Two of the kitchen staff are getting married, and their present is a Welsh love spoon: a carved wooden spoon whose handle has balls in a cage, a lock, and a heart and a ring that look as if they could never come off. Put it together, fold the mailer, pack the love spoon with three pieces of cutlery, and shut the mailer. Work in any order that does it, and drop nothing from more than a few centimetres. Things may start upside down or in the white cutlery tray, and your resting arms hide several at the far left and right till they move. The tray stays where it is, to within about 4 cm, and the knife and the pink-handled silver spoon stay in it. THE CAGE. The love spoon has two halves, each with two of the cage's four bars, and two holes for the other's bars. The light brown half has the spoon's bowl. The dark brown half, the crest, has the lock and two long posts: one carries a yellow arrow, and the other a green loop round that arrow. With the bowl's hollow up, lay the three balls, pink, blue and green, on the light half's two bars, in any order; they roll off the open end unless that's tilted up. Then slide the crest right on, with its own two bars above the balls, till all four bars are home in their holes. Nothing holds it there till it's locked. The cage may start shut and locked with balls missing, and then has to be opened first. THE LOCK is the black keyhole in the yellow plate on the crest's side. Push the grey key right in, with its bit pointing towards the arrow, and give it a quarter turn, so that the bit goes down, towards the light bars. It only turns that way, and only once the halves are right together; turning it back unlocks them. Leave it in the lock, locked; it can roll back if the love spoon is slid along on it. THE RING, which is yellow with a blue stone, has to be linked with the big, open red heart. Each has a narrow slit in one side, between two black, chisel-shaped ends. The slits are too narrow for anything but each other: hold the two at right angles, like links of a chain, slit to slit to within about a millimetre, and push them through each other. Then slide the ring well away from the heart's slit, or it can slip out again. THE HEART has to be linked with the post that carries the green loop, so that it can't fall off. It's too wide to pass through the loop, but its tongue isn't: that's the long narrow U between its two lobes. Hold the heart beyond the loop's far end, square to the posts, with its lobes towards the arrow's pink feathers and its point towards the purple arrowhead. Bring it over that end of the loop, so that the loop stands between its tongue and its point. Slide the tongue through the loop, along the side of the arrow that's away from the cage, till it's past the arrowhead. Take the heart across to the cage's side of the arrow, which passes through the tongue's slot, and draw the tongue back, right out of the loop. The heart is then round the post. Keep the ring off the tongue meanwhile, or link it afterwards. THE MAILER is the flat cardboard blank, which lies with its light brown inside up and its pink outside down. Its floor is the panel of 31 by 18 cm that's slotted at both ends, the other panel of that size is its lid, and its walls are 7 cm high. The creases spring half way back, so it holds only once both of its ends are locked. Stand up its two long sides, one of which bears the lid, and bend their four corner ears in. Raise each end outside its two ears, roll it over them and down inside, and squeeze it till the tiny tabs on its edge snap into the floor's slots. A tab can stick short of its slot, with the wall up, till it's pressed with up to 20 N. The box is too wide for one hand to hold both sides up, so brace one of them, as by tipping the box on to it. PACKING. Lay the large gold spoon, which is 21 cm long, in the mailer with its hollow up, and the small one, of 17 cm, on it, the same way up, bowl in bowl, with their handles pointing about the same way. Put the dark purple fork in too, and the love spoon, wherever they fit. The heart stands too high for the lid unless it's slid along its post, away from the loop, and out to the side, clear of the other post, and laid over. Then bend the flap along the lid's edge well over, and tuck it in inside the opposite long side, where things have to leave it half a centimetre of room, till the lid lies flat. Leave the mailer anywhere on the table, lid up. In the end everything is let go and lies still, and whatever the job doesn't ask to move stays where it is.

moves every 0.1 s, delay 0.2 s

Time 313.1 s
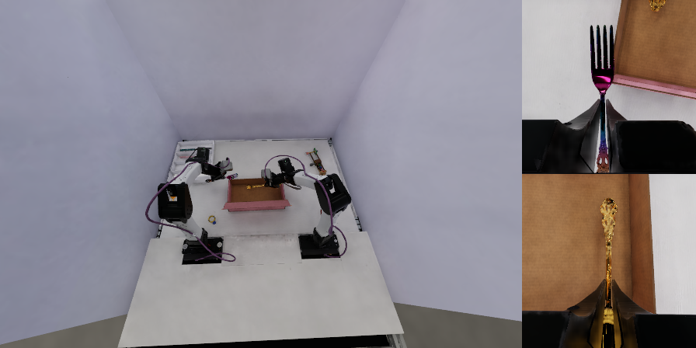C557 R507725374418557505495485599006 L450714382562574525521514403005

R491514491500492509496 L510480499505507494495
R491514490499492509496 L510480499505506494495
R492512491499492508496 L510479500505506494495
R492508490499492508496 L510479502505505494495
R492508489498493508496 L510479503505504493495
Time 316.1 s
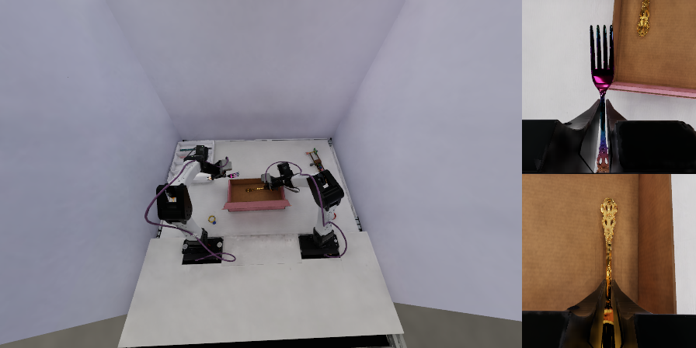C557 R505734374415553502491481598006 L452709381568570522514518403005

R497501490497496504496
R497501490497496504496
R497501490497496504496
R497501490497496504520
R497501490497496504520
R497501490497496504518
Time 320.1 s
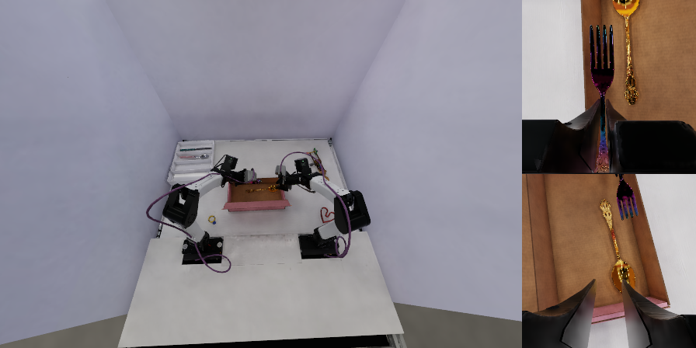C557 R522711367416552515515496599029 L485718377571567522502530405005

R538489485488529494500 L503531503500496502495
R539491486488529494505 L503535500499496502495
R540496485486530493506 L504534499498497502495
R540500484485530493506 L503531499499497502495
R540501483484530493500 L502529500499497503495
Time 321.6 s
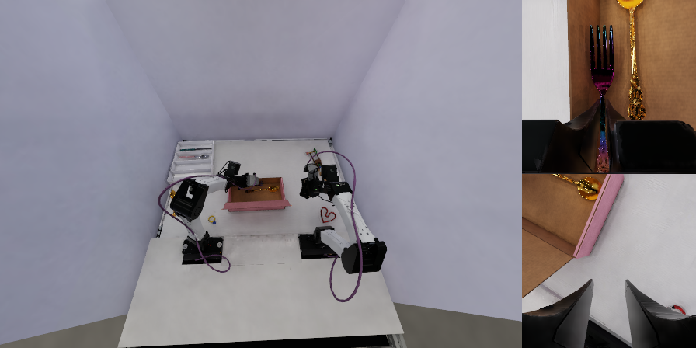C557 R558701351456577547586522545036 L488730379572565526504534406005

R540500487490529492500 L498523496497497503495
R540500486490529492500 L498521495498497503495
R540501485490529492500 L498520495498497503495
R541502485491529492500 L497519495497497503495
R541503485491528491500 L498518495497497503495
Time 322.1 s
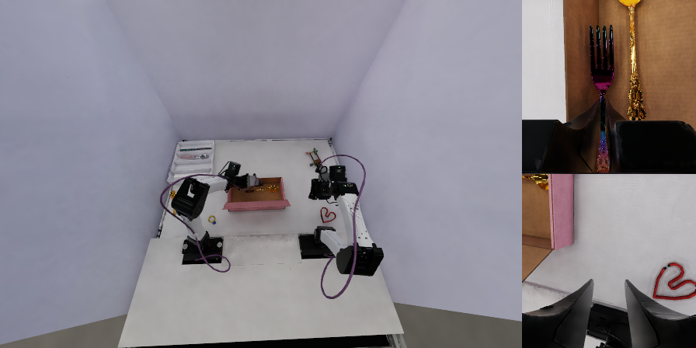C557 R570702346474585546597522513036 L488731380572565526504534406005

R541505485490528491500 L498518495497497503495
R541505485490528491500 L498518495497497503495
R542507485489528491500 L498518495497497503495
R540509485489527491500 L498518495497497503495
R537508486490524491500 L498518495497497503495
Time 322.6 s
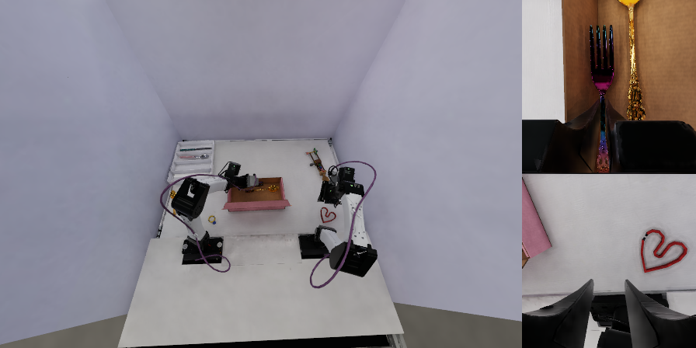C557 R582704341492592539596518479036 L488731379572564526504534406005

R532507488492520491500 L498517496497498503495
R528507490493517492500 L498512497498498502495
R524507491494514492500 L499505500
R522507492494512493500 L498504499
R520507492495511493500 L498504499
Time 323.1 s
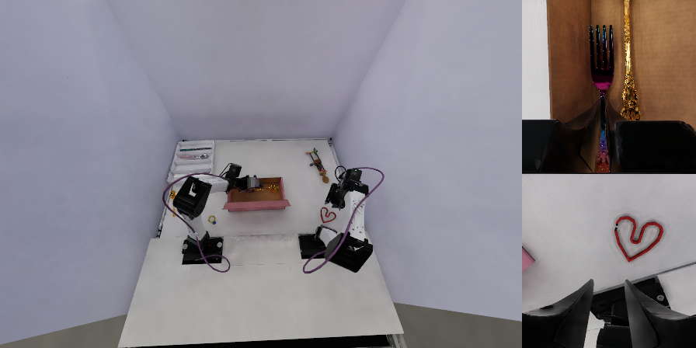C557 R592707337503595530589511456036 L487735379570566526505532405006

R519507492495510493500 L498504499
R518508493495510493500 L498504498
R517509493495510494500 L498504498
R516508493495508494500 L498504498
R514507494496507494500 L498504498
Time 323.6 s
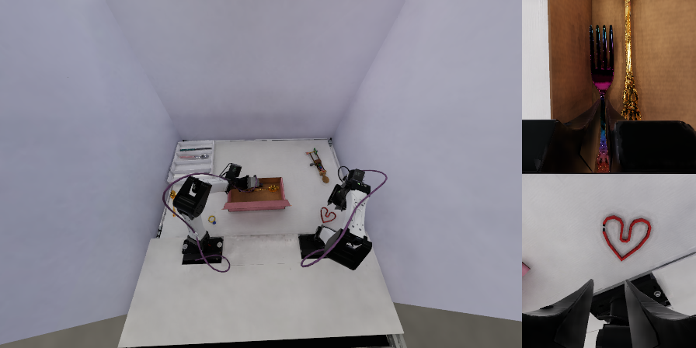C557 R595708336508596526585508447036 L487735379570566527506532405006

R511506495497505494500 L498504498
R510506496497504494500 L498504498
R510506496498504494500 L498504498
R510506496498504494500 L498504498
R510506496498504494500 L498504498
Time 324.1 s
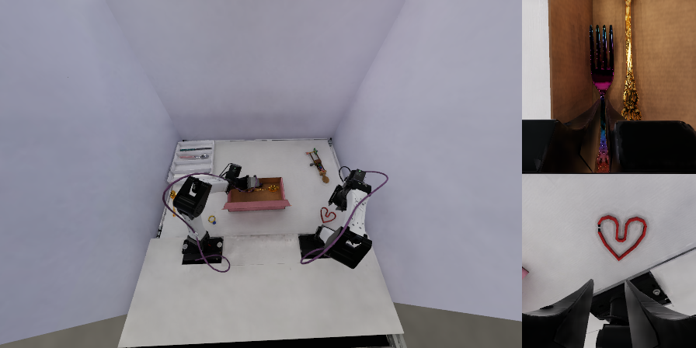C557 R597708335509597524583506444036 L488735379570566527506532406006

R510505497498504494500 L498504498
R510505497498504494500 L498504498
R510505497498503494500 L498504498
R510505497498503494500 L498504498
R510505497498503494500 L498504498
R510505497498503494500 L498504498
R510505497498503494500 L498504498
R510505497498503494500 L498504498
R509504498498503495500 L498504498
R507502499499503496500 L498504498
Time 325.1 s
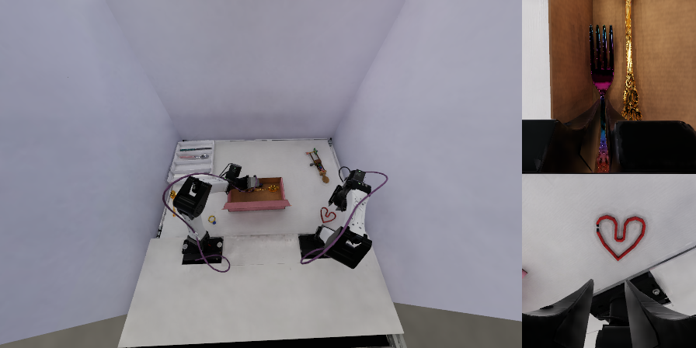C557 R597709334510597523583505444036 L488735379570566527506533406005

R505500500500502497500 L498504498
R503500500 L499503498
L499503498
L499503498
L499503498
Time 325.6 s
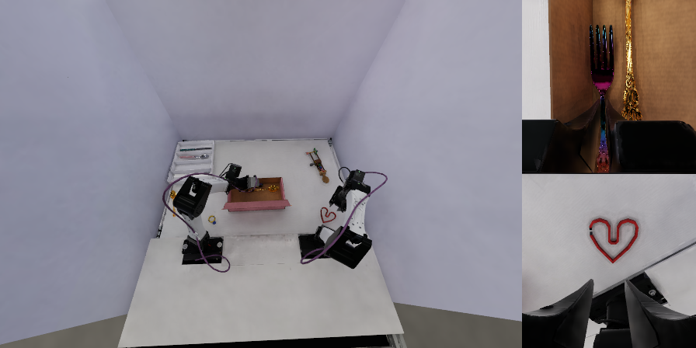C557 R599709334514597522581502442036 L488735379570566527506533406005

L499503498499500501514
L499503498499500501512
L499503498499500501510
L500500500500500500500
hold
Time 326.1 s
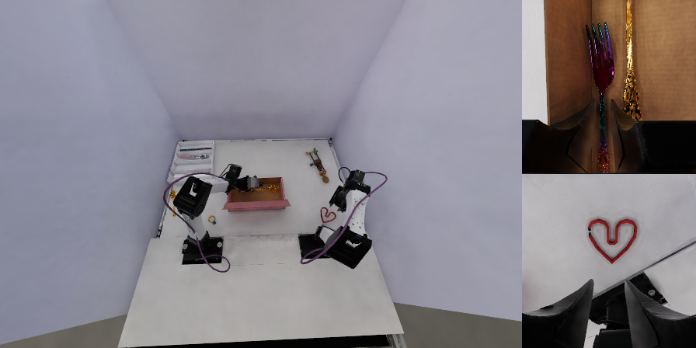C557 R599710334514597522581501441036 L487736379569567528506533406016

L500499500
L499498500
L499497499
L499496499
L499496499
L499497499
L500499500
L500500500
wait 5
L492482497
L485463494
L471450491500495500500
L462438490501490498500
L456440494503485496500
L455453492501482496500
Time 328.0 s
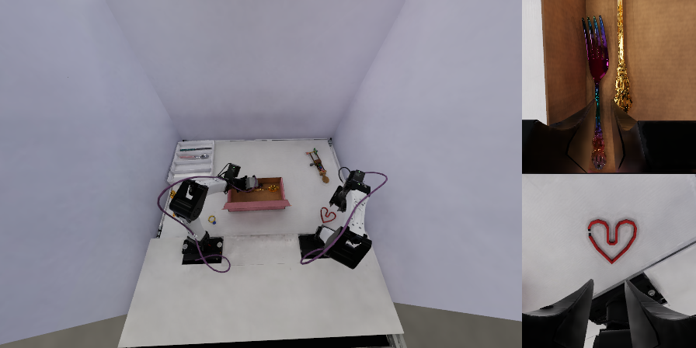C557 R599709334515596522581501441036 L483731376567569527508530405016

L463469492499483496500
L463475491499482496500
L462474493500480495500
L465472495501482495500
L464470497502481494500
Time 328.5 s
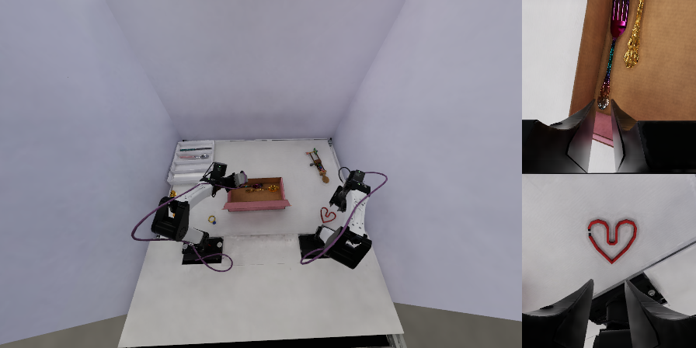C557 R599709334515596522581501441036 L467719372560569541527530409016

L462471496502480495500
L466477495502482495500
L464477493502481495500
L462477493502481495500
L466479494502483496500
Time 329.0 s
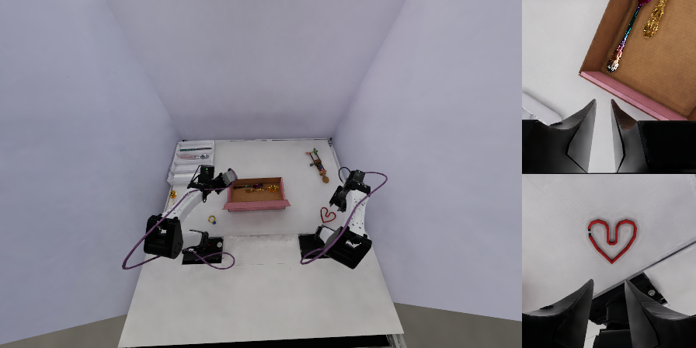C557 R599709334515596522581501441036 L453713369549568554549529418016

L464479494502482496500
L463482493502481496500
L467484493502483496500
L464485493503481496500
L463485493503481496500
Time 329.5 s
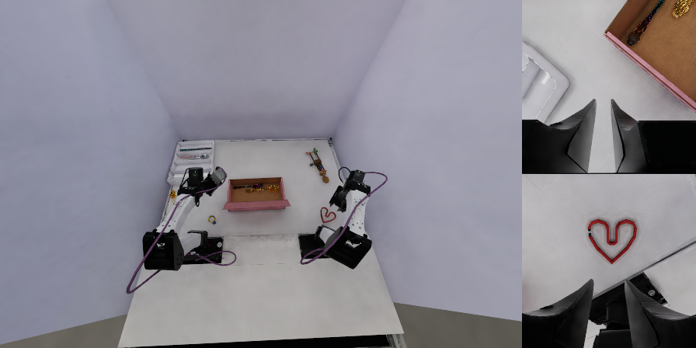C557 R599709334515596522581501441036 L438710366537568563568527432016

L467486494503483496500
L464486494503482496500
L463487493503482496500
L467488494504484497500
L465490493504483497500
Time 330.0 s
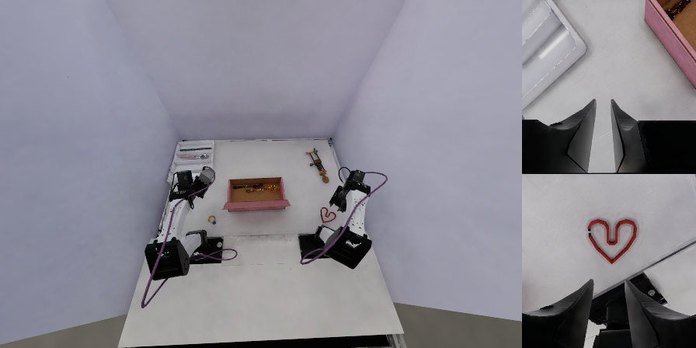C557 R599709334515596522581501441036 L424709362522569569583524449016

L464491493504482498500
L467490495504484498500
L464491495505483498500
L463493495505482498500
L466493496505484499500
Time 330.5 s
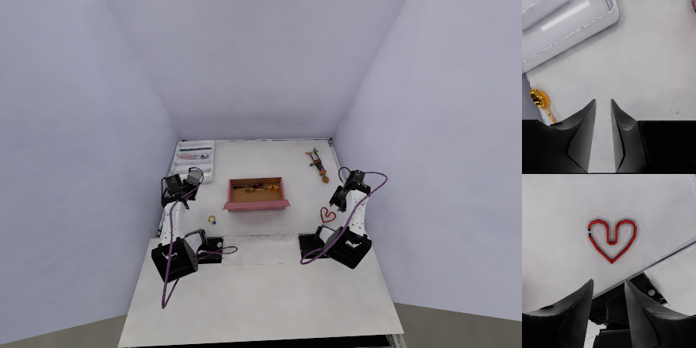C557 R599709334515596522581501441036 L410710358507570571593521470016

L463494497506483499500
L460494499506483500500
L462494501506484500500
L459494502507483501500
L458495502508482502500
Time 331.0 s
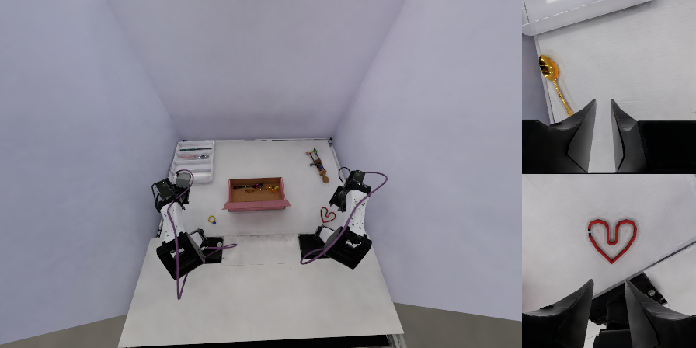C557 R599709334515596522581501441036 L397714352493573568598518492016

L460494503508483503500
L458496502508483503500
L459495504508484503500
L459495504508484504500
L465492505508487504500
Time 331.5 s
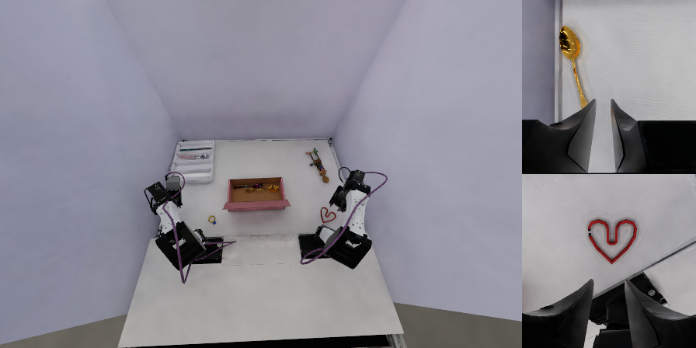C557 R599709334515596522581501441036 L385719349480575563598516513016

L473493509508492505500
L477493512509495505500
L481495513508496505500
L482494512508497505500
L482491513509497506500
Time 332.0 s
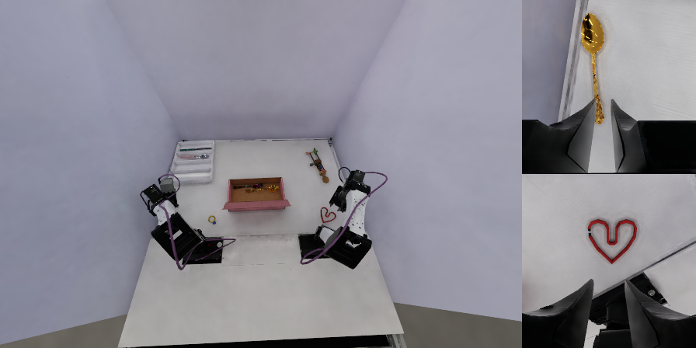C557 R599709334515596522581501441036 L377724347473575560596515525016

L483490513509497506500
L483490512509497505500
L483490512508497505500
L484488512508498505500
L486486511508499505500
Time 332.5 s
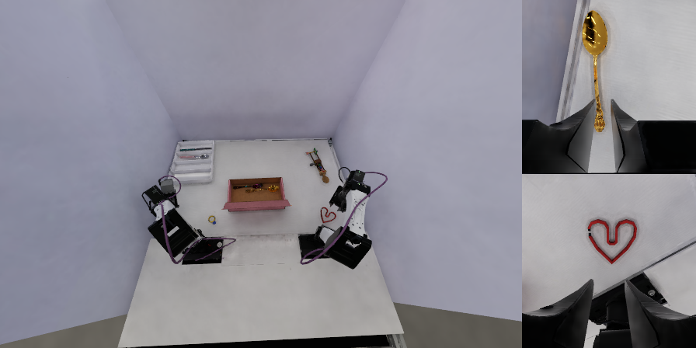C557 R599709334515596522581501441036 L376728348471575559595515527016

L487484510508499505500
L488484510508499505500
L488484509508499505500
L489484509507499504500
L489484509507499504500
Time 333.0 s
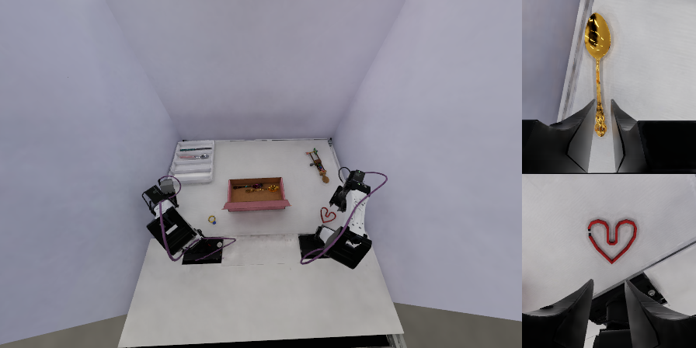C557 R599709334515596522581501441036 L375729349470575559595516528016

L489484509507499504500
L489483509507499504500
L489483509507499504500
L489483509507499504500
L489483509507499504500
L489483509507500504500
L490484509507500504500
L492485509507500504500
L494485509506501504500
L495486508506501503500
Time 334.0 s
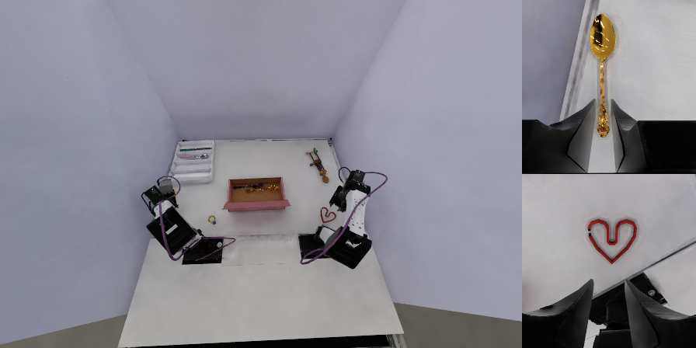C557 R599709334515596522581501441036 L373728349468574560594516530016

L496487507505501503500
L496487507505501503500
L496488507505501503500
L496488507505501503500
L496488507505501503500
L496488507505501502500
L497488507505501502500
